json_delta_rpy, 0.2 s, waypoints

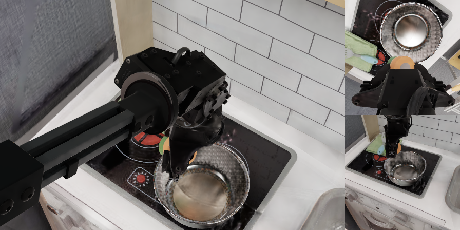R 278 33 107, 4 21 -98, -84 -52 -14, 35. Camera 37 -147 582, 47 35 -81, 60 -80 0

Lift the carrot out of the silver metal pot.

{"arm": {"position": {"x": -3.3, "y": 52.3, "z": -6.7}, "rotation": {"roll": 7.6, "pitch": 7.9, "yaw": 3.6}, "grip": 0.00}}
